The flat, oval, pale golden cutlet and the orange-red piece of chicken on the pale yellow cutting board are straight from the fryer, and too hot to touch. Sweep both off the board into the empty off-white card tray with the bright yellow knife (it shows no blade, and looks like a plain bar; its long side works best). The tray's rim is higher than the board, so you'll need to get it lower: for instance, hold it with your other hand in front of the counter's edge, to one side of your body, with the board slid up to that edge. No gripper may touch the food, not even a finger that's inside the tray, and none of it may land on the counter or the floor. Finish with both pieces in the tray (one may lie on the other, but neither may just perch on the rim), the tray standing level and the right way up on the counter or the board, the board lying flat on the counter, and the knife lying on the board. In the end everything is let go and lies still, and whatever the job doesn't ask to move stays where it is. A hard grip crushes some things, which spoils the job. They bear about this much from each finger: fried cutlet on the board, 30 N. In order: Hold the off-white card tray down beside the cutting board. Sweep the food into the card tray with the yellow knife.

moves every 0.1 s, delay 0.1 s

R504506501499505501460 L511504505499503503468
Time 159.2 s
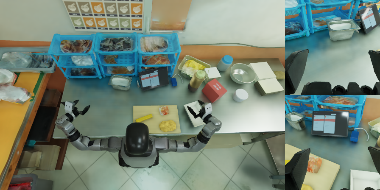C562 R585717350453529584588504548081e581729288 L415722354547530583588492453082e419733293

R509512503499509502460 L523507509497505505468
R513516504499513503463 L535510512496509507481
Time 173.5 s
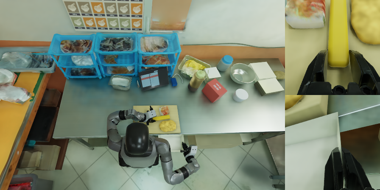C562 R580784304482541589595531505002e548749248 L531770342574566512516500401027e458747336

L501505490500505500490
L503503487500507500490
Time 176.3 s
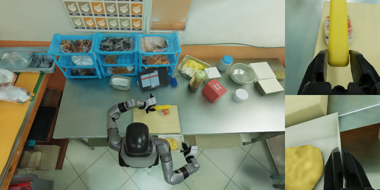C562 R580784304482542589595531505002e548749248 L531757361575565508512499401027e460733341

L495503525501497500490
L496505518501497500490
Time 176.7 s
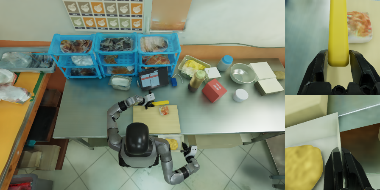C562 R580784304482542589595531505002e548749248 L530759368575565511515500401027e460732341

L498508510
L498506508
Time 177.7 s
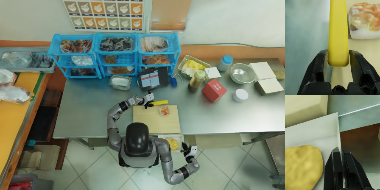C562 R580784304482542589595531505002e548749248 L529764371575565511515500401027e461735340

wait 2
L500505500
R500500500499500500498 L500510501
R500499499498500500498 L500515499500499499490
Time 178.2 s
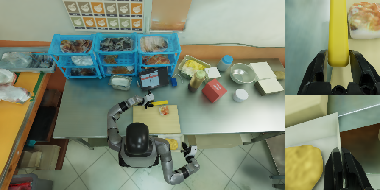C562 R580784304482541589595531505002e548749248 L529766371575565511515500401027e460736340

R501498499497500500498 L501516498
R501498498496500500498 L502513492
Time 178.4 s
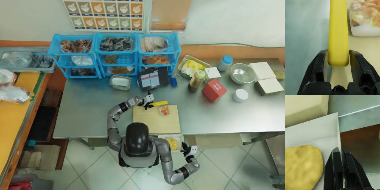C562 R580784304481543589595531505002e548748248 L529769370575565512516499401027e460738340

R501498499496500500498 L504508486501501500490
R501499499497500500498 L506504475500503500490
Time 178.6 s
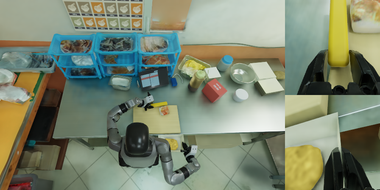C562 R580784304481544588595531505002e549747247 L530771369575565513516500401027e459740339

R501499499497501500498 L507501470499504500490
R501499498497501500498 L508498465499504500490
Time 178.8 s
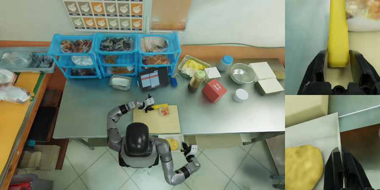C562 R580784304481545587595531504002e549747247 L530772364575565512515501401027e459741339

R500499498497501500498 L510497461499505499490
L510497459499505499490
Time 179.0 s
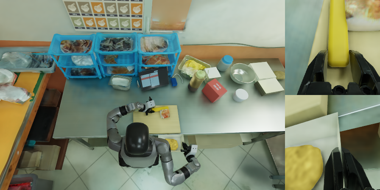C562 R580783304481547586595531504002e549746247 L532772359575565511513501401027e459742338

L511497458499506499490
L510498461499506499490
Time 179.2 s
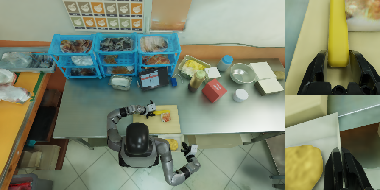C562 R580783304481547586595531503002e549746247 L533771352575565508510501401027e459744338

L509498463499505500490e511516495
L508498466499505500490e512516494
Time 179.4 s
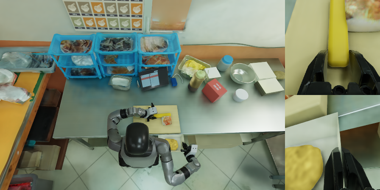C562 R580783304482547586595531503002e549746247 L535772346576565507508502400027e461747337

L507497470499504500490
L504498477500503500490
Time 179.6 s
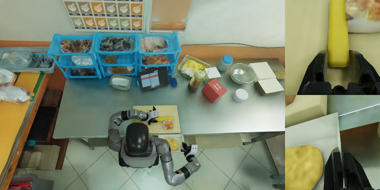C562 R580783304482548586595531503002e549746247 L536771341576565505505501400027e463749336

L503500479
L503500480498503500490
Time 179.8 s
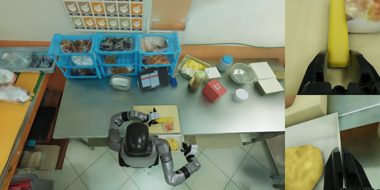C562 R580783304482548586595531503002e549746247 L537771338576565505504502400027e464750335

L504500481498503500490
L503500483
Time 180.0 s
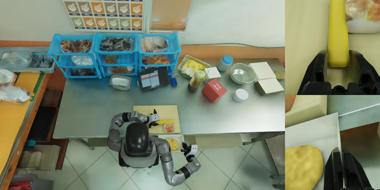C562 R580783304482548586595531503002e549746247 L537771336576565504504502400027e465751335

L503500482
L502500482
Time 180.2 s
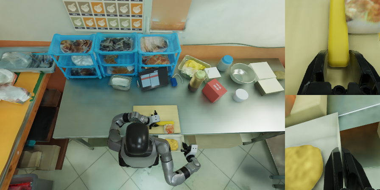C562 R580783304482548586595531503002e549746247 L538771333576565504503502400027e466752334

L502500483
L501500486
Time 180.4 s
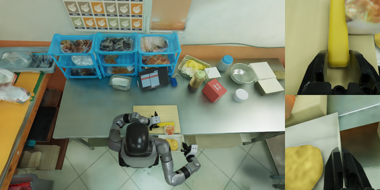C562 R580783304482548586595531503002e549746247 L538771331576565504503502400027e468753334

L500500488e499499501
L500500487e498498501
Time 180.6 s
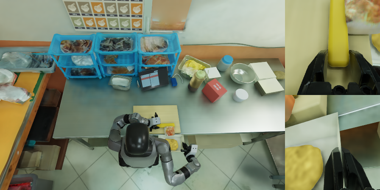C562 R580783304482548586595531503002e549746247 L538771330576565504503502400027e468753334

L500501485
L501502485
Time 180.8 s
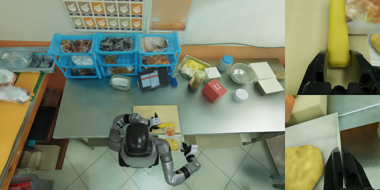C562 R580783304482548586595531503002e549746247 L538771329576565504504502400027e468753334

L501501485
L500501488
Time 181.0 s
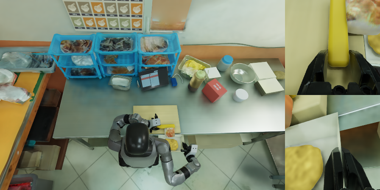C562 R580783304482548586595531503002e549746247 L539770327576565504503502400027e468753334

L500502491
L499502494
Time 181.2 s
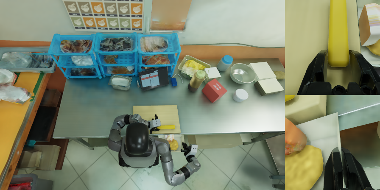C562 R581784304482548586595531502002e549746247 L539770326576565503503502400027e468753334

L500502495
L500502495
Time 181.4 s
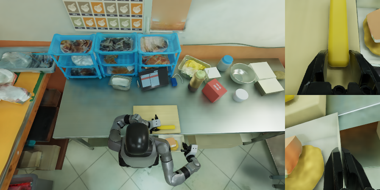C562 R581783304482548586595531502002e549746247 L539770326576565503503502400027e468753334

L500502495
L499502496
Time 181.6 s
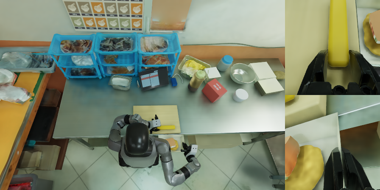C562 R580783304482548586595531502002e549746247 L539771326576565503502501400027e468753334

L500501497
L500501498
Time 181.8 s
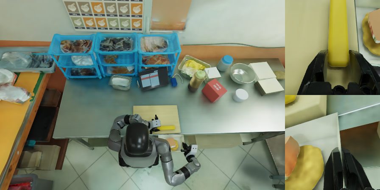C562 R580783304482548586595531503002e549746247 L539771326576565502502501400027e469753334

hold
hold
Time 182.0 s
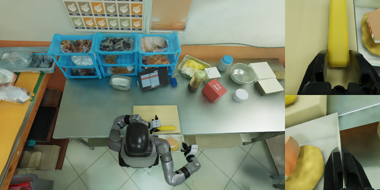C562 R580783304482548586595531503002e549745246 L539771325576565502502501400027e468753333

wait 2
R500491499 L491496505
R500482499499500500498 L483493510
R500472498498500500498 L473489516
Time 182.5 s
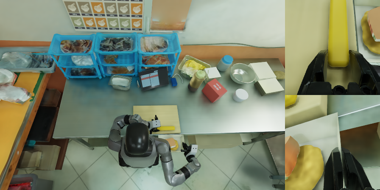C562 R580781303481548586595531503002e549744246 L536771327575566502502501400027e466753334

R501467499 L469488519
R501474500 L477490513
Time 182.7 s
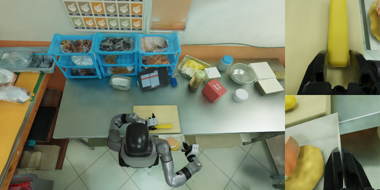C562 R580776303481550585595531503002e549740244 L530769329575566501501500400027e461752334

R501475501499501500498 L476493515
R502474501 L473495518e464489494
